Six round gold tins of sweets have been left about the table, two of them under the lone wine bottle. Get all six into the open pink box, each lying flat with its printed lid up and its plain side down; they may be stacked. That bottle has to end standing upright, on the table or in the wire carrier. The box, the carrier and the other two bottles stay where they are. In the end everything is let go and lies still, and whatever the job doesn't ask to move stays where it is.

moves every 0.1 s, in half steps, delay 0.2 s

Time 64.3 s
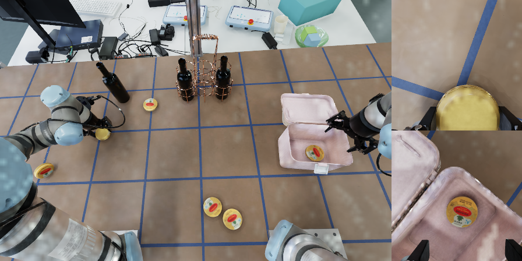C565 R618659308500600500557500418088 L379698338499600501593500536072

L504506496498500498460
L504506496
L504506496
L504506496
L504506496
L502506496
L502504496
L502504496
L504504496
L504498496
L504492496
L502480496
L502468498
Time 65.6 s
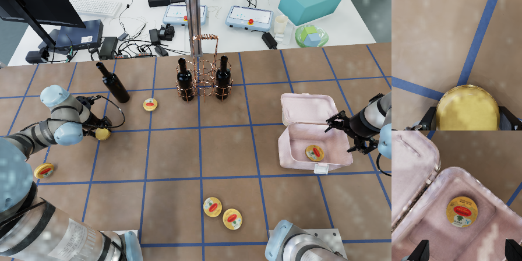C565 R618659308500600500557500418088 L379698338500600500593500536072

L500456502
L500462502
L500472502
L500482502
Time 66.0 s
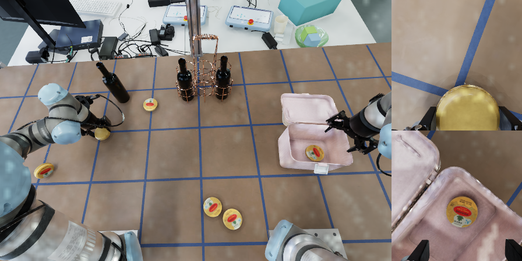C565 R618659308500600500557500418088 L380696337500600500593500536072

L500490502
L500494502
L500496502
hold
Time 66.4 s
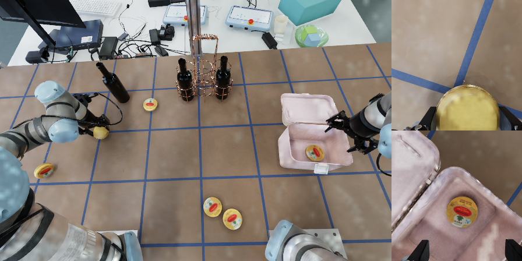C565 R618659308500600500557500418088 L380693338500600500593500536072

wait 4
L504502498
L512502498498500498490
L524502496494498494490
L540502492490496488490
L556502490484492484490
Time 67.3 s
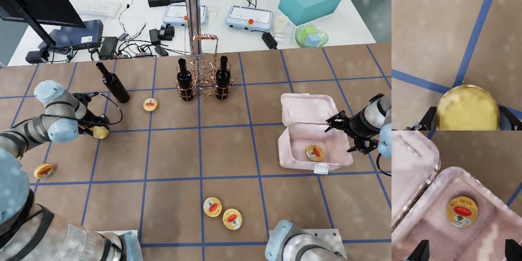C565 R618659308500600500557500418088 L380692338500600500593500536072

L572500484480490478490
L588498480474488474490
L604492474468486470490
L618486468464484468490
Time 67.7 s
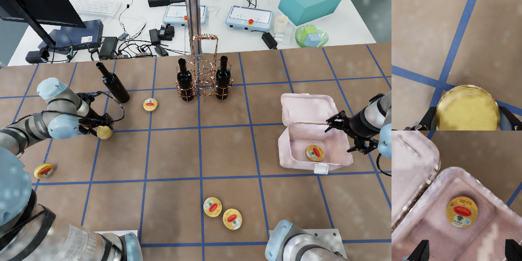C565 R618659308500600500557500418088 L386692337507600494592496538072

L630476460458480466490
L640464454452478466490
L646452448448476466490
L652438442442474466490
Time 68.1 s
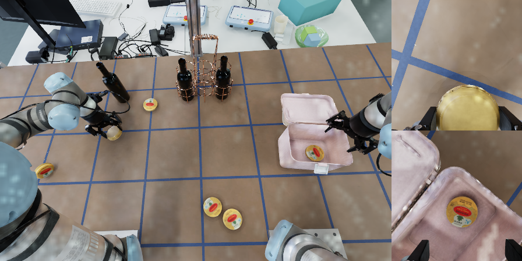C565 R618659308500600500557500418088 L400690333521596481589490545072

L656422438438472468490
L660408437432470470490
L660392435428470472490
L658380435424470476490
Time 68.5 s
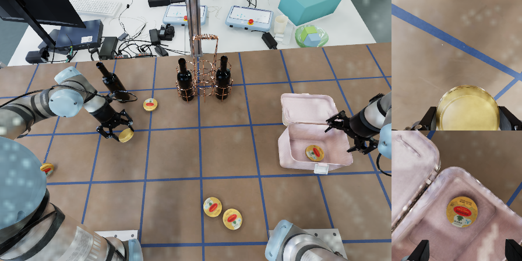C565 R618659308500600500557500418088 L418683327537586463582489557072

L656368434422470480490
L650356436420470484490
L646348440418470488490
L640342446418470492490
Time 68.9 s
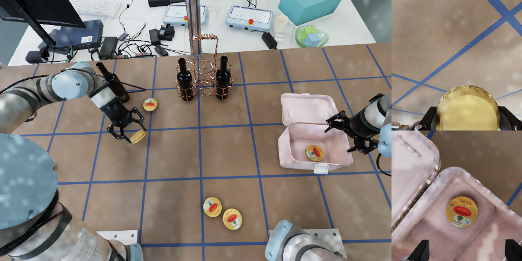C565 R618659308500600500557500418088 L435671320550569448574498567072

L632338452418472496490
L626338458418474500490
L618340464420476502490
L610346470422478504490
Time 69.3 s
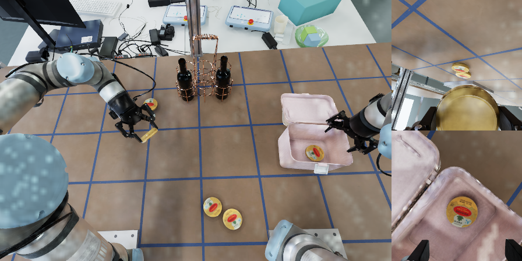C565 R618659308500600500557500418088 L454650312561543434565521573072

L600354476426482506490
L592364482432484508490
L582374486436486510490
L572388490442488510490
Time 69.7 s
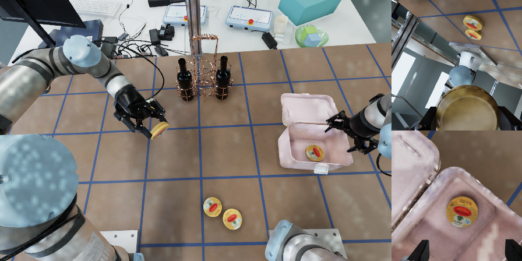C565 R618659308500600500557500418088 L468632308567522429558545569072

L562402494450490510490
L552418496458492508490
L542436498466494508490
L530456500474496506490
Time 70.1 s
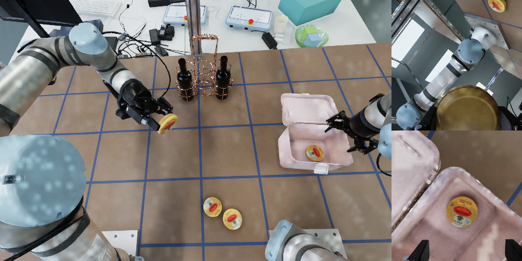C565 R618659308500600500557500418088 L476619307570508429553561560072

L520472500484498504490
L510486500490498502490
L506494500
hold
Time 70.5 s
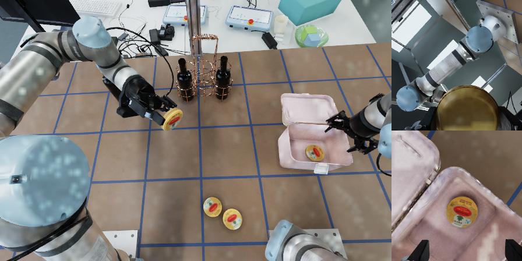C565 R618659308500600500557500418088 L481611307572501430550570552072

hold
hold
hold
hold
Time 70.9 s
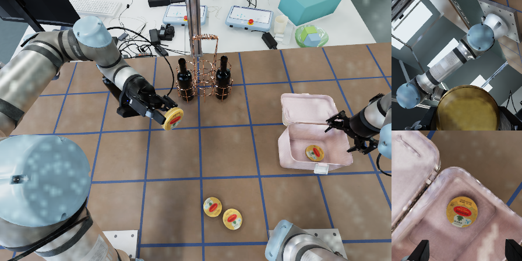C565 R618659308500600500557500418088 L482610307572500431549571551072

R500500502
R496502510504496500500
R490502524508490498500
R482504542514482496500
R470506558520472494500
R458506574524464492500
R446504588530456490500
R430500600536450488500
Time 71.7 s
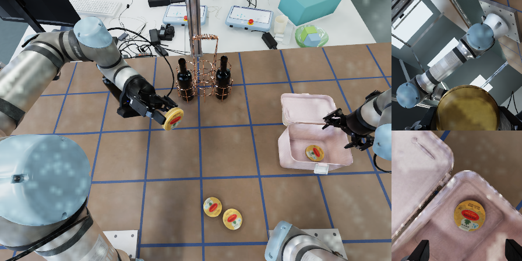C565 R617660312501600505562503422088 L482610307572500431549571551072

R414496610540442486500
R398490616544436484500
R380482620548430482500
R360474618552426480500
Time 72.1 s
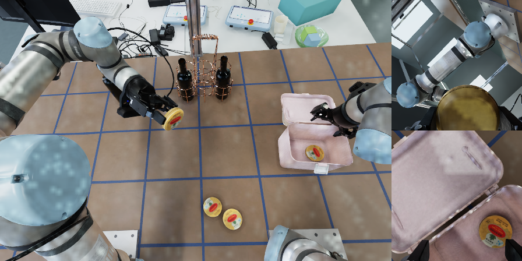C565 R609660324504598520577510437088 L482611307572500431549571551072

R342464611556420478500
R322456601560418476500
R306446587562414474500
R292436571566414472500
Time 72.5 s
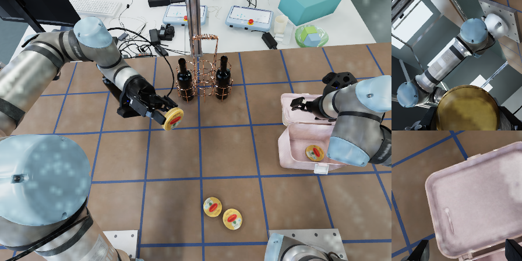C565 R596658337503592538591513461088 L482611307572500431549571551072

R278428551568412472500
R270420529570414472500
R262414505572414472500
R260408479574416472500
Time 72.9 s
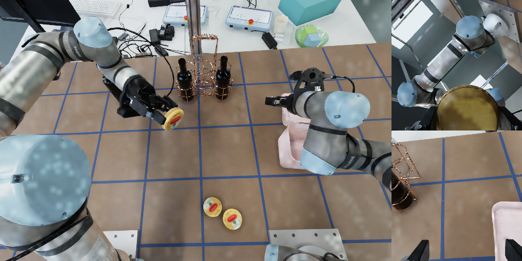C565 R569650349492577563600507504088 L482611307572500431549571551072

R262406455576418472500
R268402431576422472500
R278402409578426474500
R290404391576430476500
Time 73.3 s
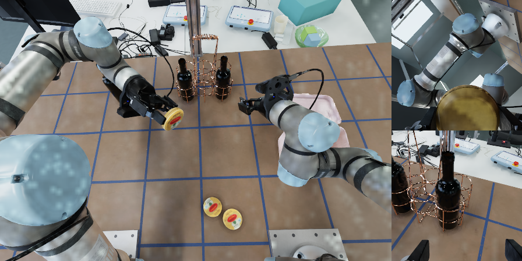C565 R544640349477560577594492534088 L482611307572500431549571551072

R304406375576434478500
R322412363572438480500
R340416357570444482500
R358424356566450484500
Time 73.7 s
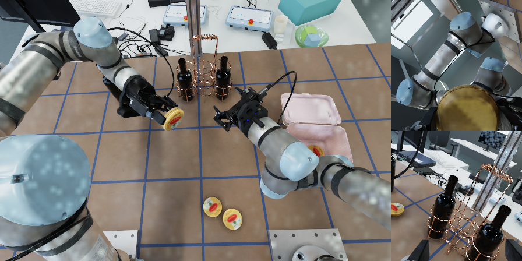C565 R515627337455534582575465556088 L482611307572500431549571551072

R378430358562456488500
R396438364556462490500
R414448376548468492500
R432458392540474494500
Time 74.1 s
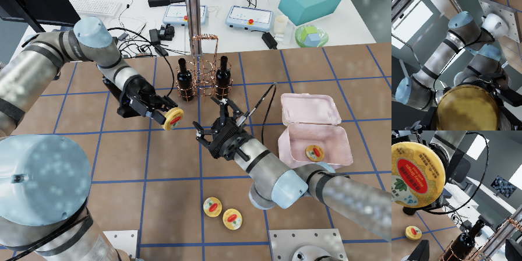C565 R499618322440517578561446558088 L482611307572500431549571551072

R448468412532480496500
R464476436524486496500
R478486458516490498500
R488492476508494498500
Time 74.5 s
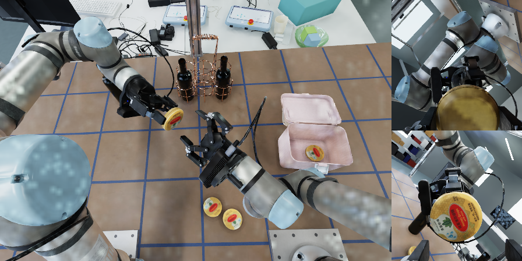C565 R488612307430503572551432553088 L482611307572500431549571551072

R494496486
R496500494
R498500496
hold
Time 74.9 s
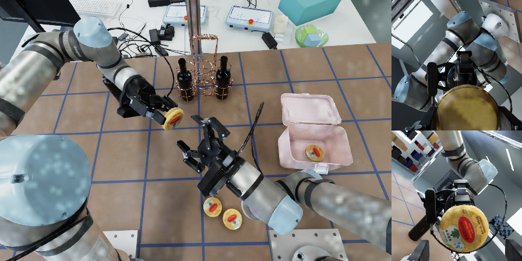C565 R486610303428500570549430551088 L482610307572500431549571551072

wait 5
R494500508
R486498514
R482498518
R480500520
R480500520
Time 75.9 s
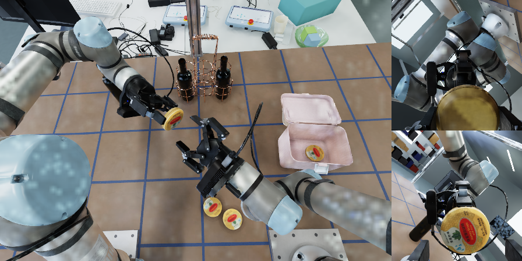C565 R486610303428500569549429551088 L482610307572500431549571551072

R480500520
R482500520
R482500518
R484500518
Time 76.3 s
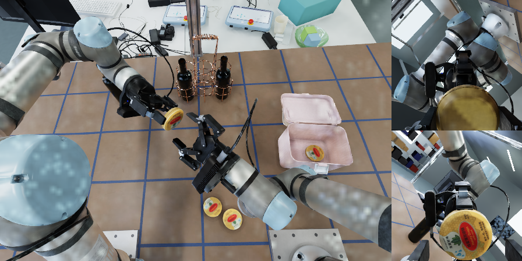C565 R483610305428500569549429551088 L482610307572500431549571551072

R484500516
R486500514
R488502514
R488502512
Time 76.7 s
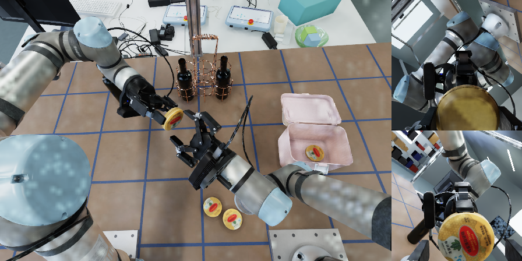C565 R481610307428500569549429551088 L482610307572500431549571551072

R490502512
R490502510
R492500510
R492500510
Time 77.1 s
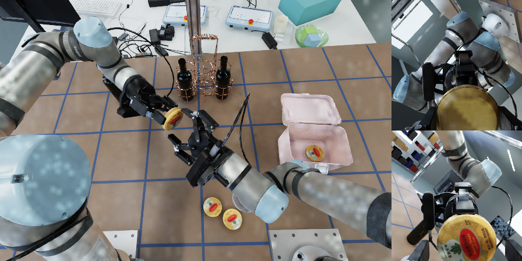C565 R480610308428500569549429551088 L482610307572500431549571551072

R494500510
R494502508
R494502508
R494502508
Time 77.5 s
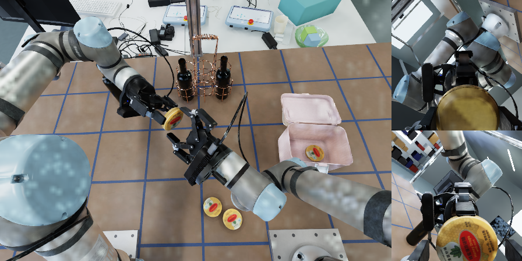C565 R479610309428500569549429551088 L482610307572500431549571551072

R494502508
R494502508
R494502508
R492500508
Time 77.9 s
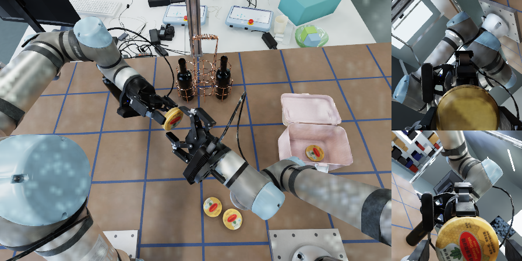C565 R478610310428500569549429551088 L482610307572500431549571551072

R492500508
R494500506
R496502506500500500460
R498502504500500500460
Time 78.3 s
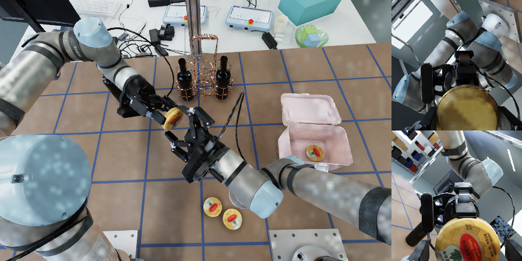C565 R477610310428500569549429551088 L482610307572500431549571551072

R498502504500500500460
hold
R500500502500500500460
R500500500500500500460
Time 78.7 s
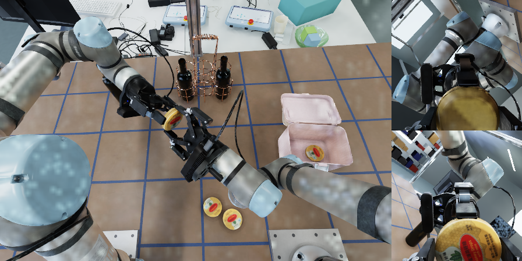C565 R477610311428500569549429551074 L482610307572500431549571551072

R500500500500500500460
R500500500500500500460
hold
hold
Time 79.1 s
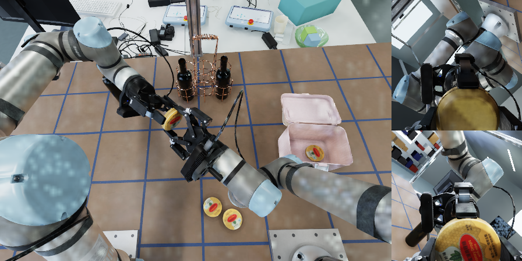C565 R477610311428500569549429551072 L482611307572500431549571551072

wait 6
L500500500500500500517
L500500500500500500517
L500500500500500500517
L500500500500500500517
L500500500500500500517
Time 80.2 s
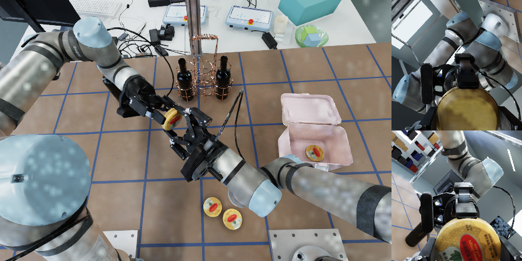C565 R477610311428500569549429551072 L482611307572500431549571551072

hold
hold
hold
hold
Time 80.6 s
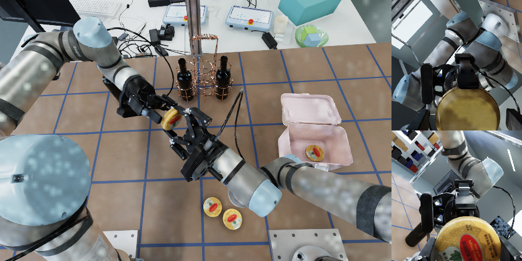C565 R477610311428500569549429551072 L482611307572500431549571551088

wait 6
R506498494 L494498504
R512498490 L490496510
R516496486 L486496514
R518496484 L482496516
R518494484 L482498518
R516494484 L482498516
R514494488 L486498514
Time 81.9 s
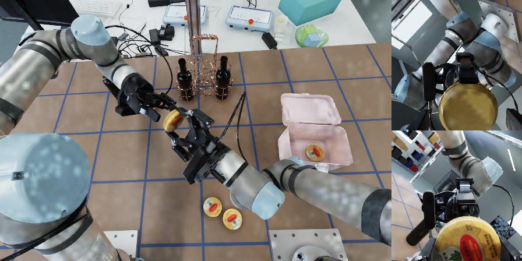C565 R478610310428501569549429551072 L480610308572500431549571551088

R516488484 L484492516
R520482482 L480486520
R522476478 L476480524
R520478480 L478480522
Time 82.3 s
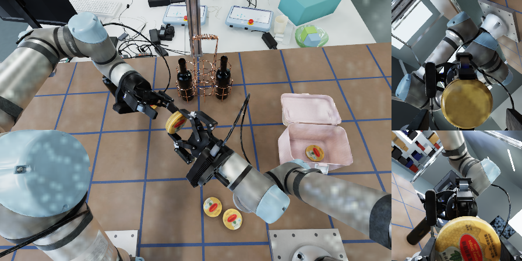C565 R480610308428501569549429551072 L479609310572500431549571551088

R516482484 L482486516
R510490490 L488492510
R506494496 L494496506
R502498498 L496500504
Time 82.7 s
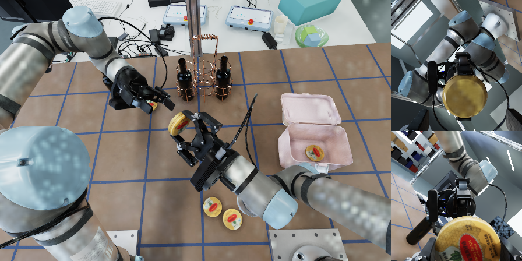C565 R483607305428500569549429551072 L476607312572500431549571551088

hold
hold
hold
hold
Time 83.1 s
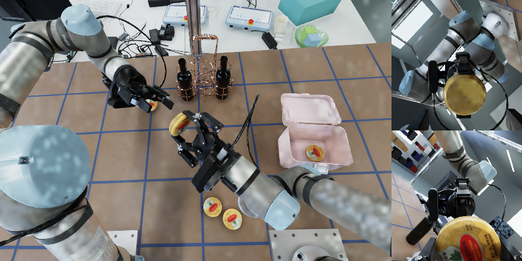C565 R483606305428500569549429551072 L475606313572500431549571551088

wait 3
L498502500
L488508500502500502500
L472520502506500504500
L454536504510498508500
L432550506516496512500
L412564508520496514500
L392580510524494520500
L372594512528492524500
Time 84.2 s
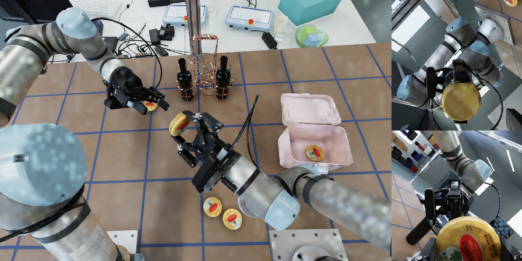C565 R483606305428500569549429551072 L470611314573504431547570554088

L356608514530490528500
L338620513534488534500
L324628513534484540500
L310636511536482546500
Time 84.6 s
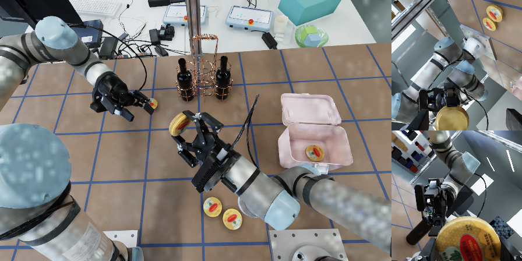C565 R483606305428500569549429551072 L456622315573518435539568563088

L296640509536478552500
L284642505536474556500
L274640503534470560500
L324606499526476548500
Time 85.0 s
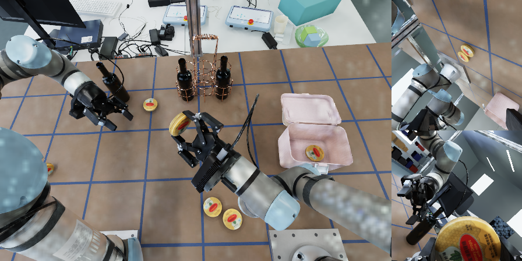C565 R483606305428500569549429551072 L433638317572541444522563575088

L318602495524472550500
L310598491522470554500
L290600483522464560500
L272600475522458566500
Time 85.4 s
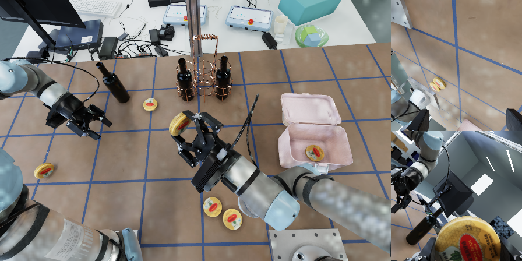C565 R483606305428500569549429551072 L412652317567560457503556582088

L262592465522454570500
L262582455520452570500
L266568447518450570500
L276556437516450568500
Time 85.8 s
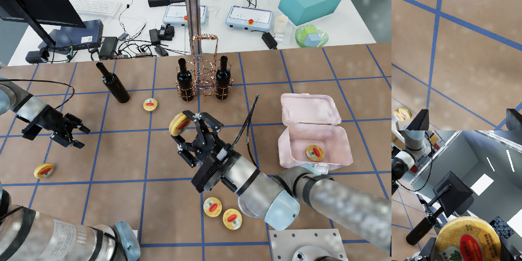C565 R483606305428500569549429551072 L387664315555579472477546586088

L290542431514450564500
L306530425514452560500
L326520423512454556500
L346512426510456550500
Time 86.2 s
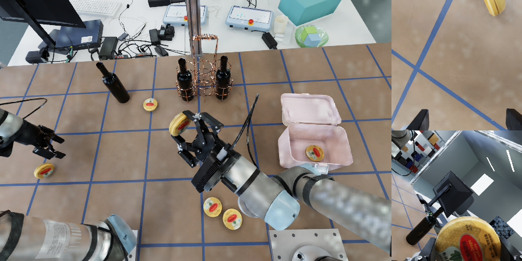C565 R483606305428500569549429551072 L356673308531594490446527580088

L368504430508460544500
L392500436506466538500
L416496446504474530500
L440496460504480522500
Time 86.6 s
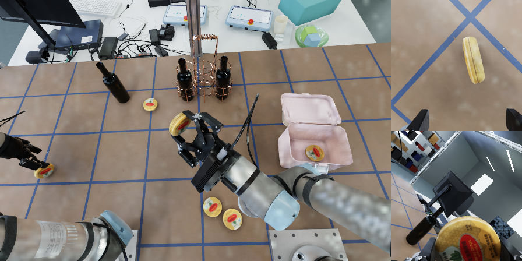C565 R483606305428500569549429551072 L336675299511599498428510569088

L462496474502488514500
L480498486502492508500
L490498492
L496498496
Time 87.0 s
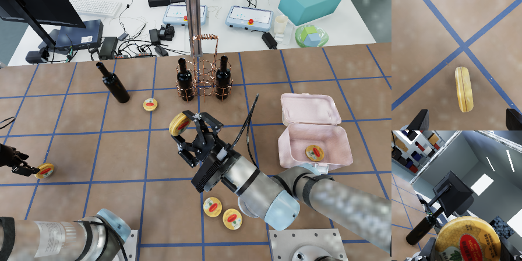C565 R483606305428500569549429551072 L328675294501600500422501562088

hold
hold
hold
hold
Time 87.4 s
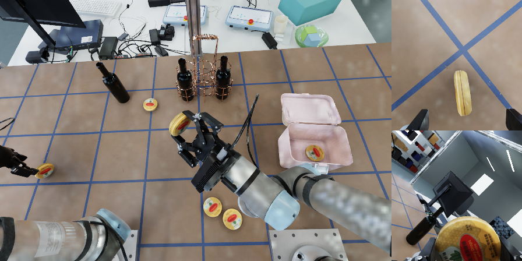C565 R483606305428500569549429551072 L327675293500600500421500561088

hold
R502500504
R508504514498504498490
R516512528494506496490
R526520548490510492490
R538530568486516490490
R552538586480520486490
R568548600476524482490
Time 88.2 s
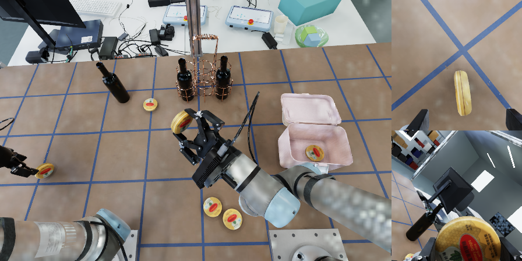C565 R485608308429503571549430552072 L327675293500600500421500561088

R584558612470528480490
R602568620466530476490
R618576624462534474490
R636584622458536472490
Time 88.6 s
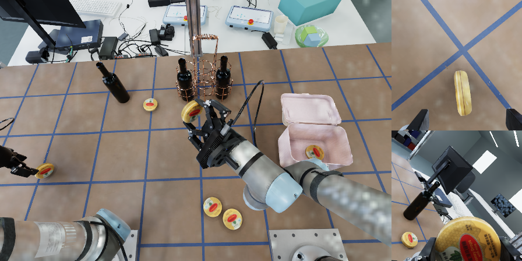C565 R491613318436513575549431554072 L327675293500600500421500561088

R652590616454536472490
R668594607452538472490
R680598593448538472490
R692600577444538472490
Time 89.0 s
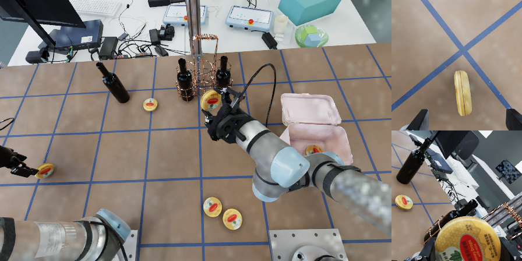C565 R507624335451535580550436558072 L327675293500600500421500561088

R700600557442538472490
R706598535440536472490
R708594513438534474490
R706588491436534476490
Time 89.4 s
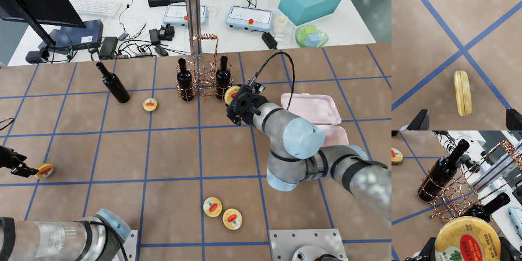C565 R530636345470558576552444564072 L327675293500600500421500561088

R702582469436532480490
R694572449436530482490
R684564429436528486490
R672554415438526488490
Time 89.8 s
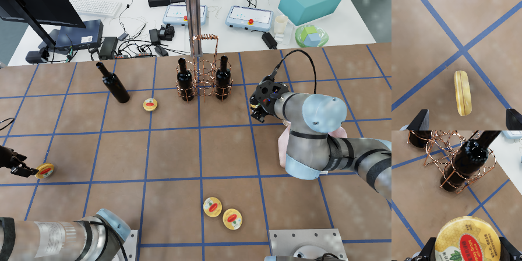C565 R552646346485576563556454569072 L327675293500600500421500561088

R658544403440524490490
R642534394442520494490
R626526390444518496490
R610516388448516498490
